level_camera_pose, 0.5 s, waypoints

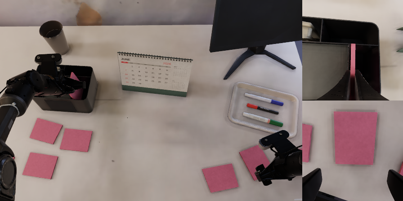R 348 775 150, -4 100 8, 93 1 36, 90. L -284 716 414, 14 86 48, 99 -13 -7, 5. Camera 849, -2 90 44, 100 2 0
R587694288496600508593501536090 L429679354514586548599487493005

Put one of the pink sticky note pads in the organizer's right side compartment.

L430682354514587548599488492000
